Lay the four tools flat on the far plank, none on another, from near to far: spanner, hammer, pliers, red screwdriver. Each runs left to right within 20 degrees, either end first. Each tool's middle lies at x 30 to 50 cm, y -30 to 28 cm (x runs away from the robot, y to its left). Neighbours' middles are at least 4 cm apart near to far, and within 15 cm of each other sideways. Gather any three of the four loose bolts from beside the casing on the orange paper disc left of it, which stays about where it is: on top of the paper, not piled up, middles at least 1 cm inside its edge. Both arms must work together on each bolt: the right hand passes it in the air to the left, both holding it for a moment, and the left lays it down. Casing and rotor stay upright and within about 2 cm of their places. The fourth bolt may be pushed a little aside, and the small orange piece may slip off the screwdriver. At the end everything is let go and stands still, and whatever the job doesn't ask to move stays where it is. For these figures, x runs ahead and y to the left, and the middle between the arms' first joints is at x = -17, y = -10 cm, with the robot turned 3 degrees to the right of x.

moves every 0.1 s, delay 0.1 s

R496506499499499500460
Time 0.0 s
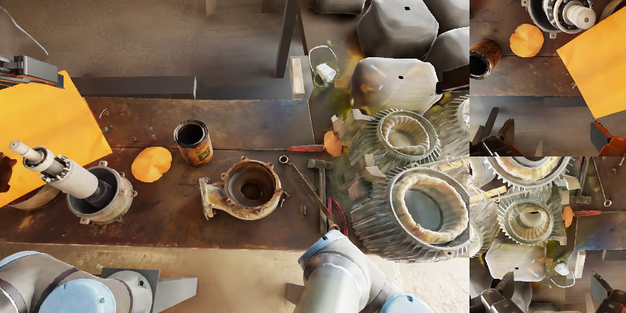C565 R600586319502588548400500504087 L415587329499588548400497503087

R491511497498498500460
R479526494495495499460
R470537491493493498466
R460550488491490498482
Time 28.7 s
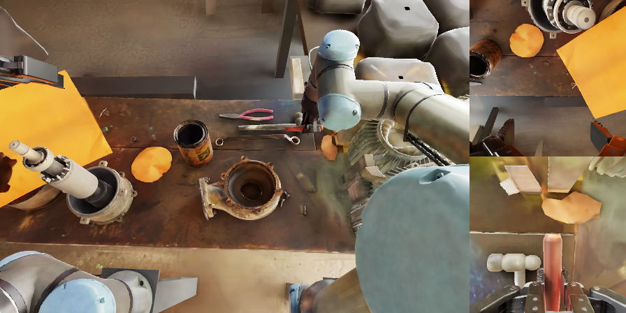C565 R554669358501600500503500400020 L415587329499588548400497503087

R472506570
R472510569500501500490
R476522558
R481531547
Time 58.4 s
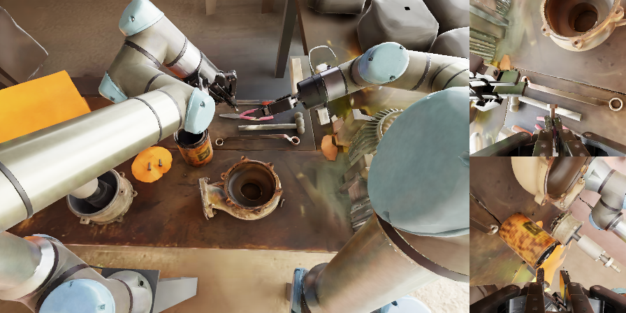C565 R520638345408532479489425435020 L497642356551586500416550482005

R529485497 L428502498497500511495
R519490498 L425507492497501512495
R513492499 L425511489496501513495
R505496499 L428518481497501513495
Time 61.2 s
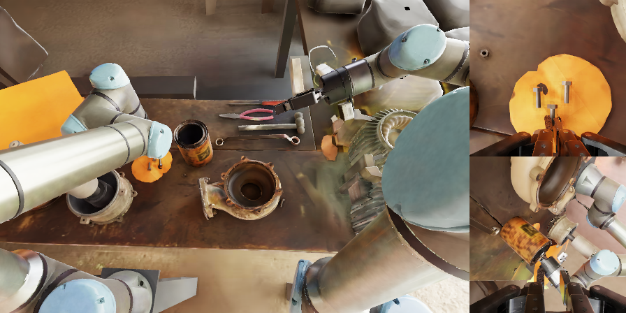C565 R529634344408532479489425435020 L434685339502599486402500481016

L499488501
L500470503
L500458504
L500453504
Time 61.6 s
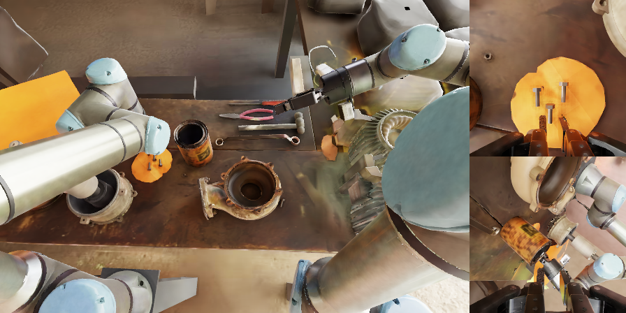C565 R529634344408532479489425435020 L434677339502599486402500481017

L500458504
L500469503
L500478503
L500490501
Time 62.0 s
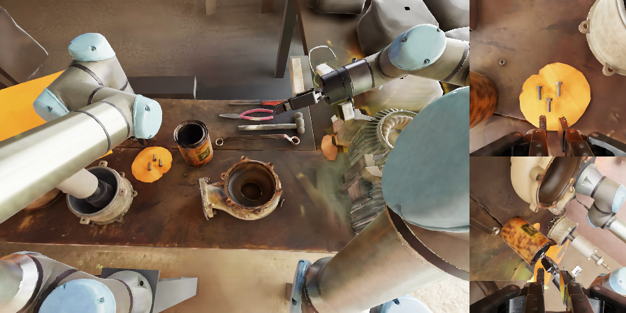C565 R529634344408532479489425435020 L433665340502599486402500481017

L500495501
hold
hold
hold
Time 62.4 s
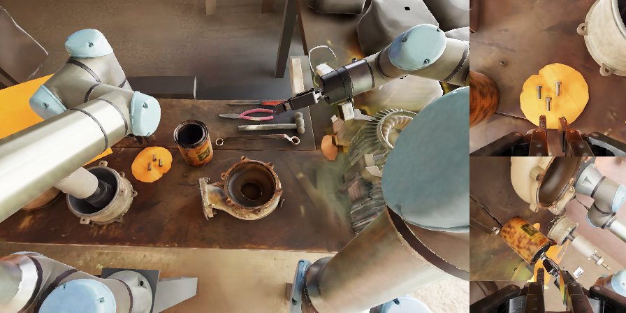C565 R529634344408532479489425435020 L433664340502599486402500481017

hold
hold
hold
hold
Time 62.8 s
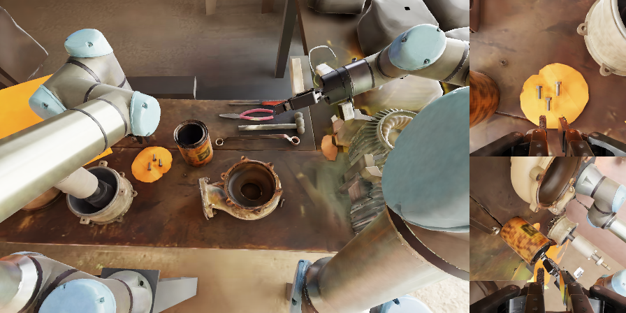C565 R529634344408532479489425435020 L433664340502599486402500481017

hold
hold
hold
hold
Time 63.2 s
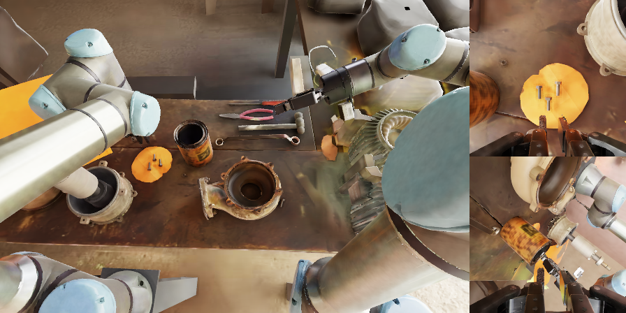C565 R529634344408532479489425435020 L433664340502599486402500481017

hold
hold
hold
hold
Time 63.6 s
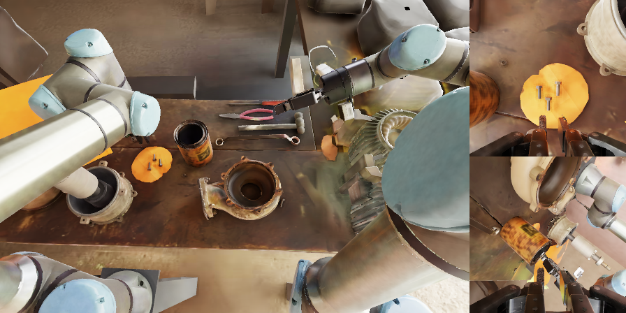C565 R529634344408532479489425435020 L433664340502599486402500481017

done
